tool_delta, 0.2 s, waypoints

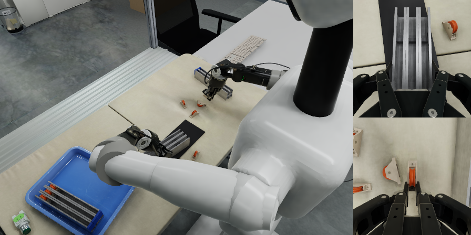R 161 835 870, -13 98 14, 77 1 64, 14. L -51 838 576, 42 84 34, 64 0 -77, 64. Camera 881, 0 75 66, 100 0 0

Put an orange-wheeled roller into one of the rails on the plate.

R489466491506501465487 L500500500500500500459
